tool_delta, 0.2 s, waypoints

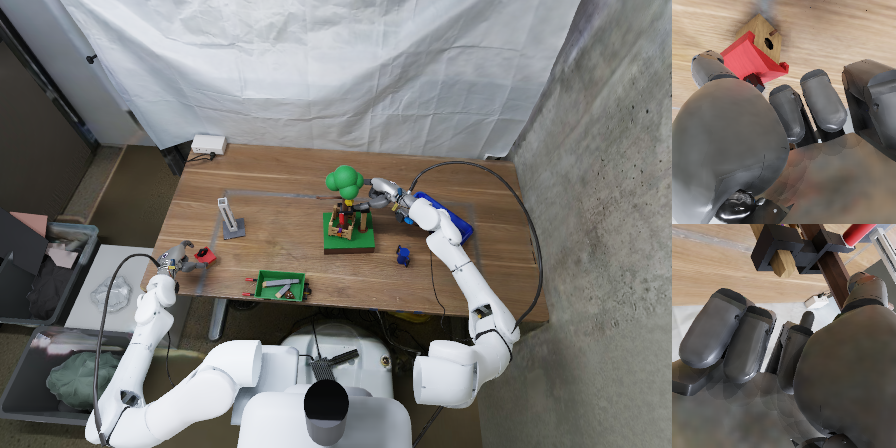R 90 1046 725, -73 68 -3, 4 -1 -100, 49, tips -35 -137 237, -31 -197 238, -7 -141 131, 15 -145 126, 32 -145 125. L -474 1217 585, 29 92 27, -69 0 72, 82, tips -58 116 239, -58 209 238, -17 134 146, 1 139 144, 16 149 121. Camera 1299, 2 86 51, 100 -2 0

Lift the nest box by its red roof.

R500500500500500500503t500500500i500500500m500500500l500500500 L500500512500500500503t500500500i500500500r500500500
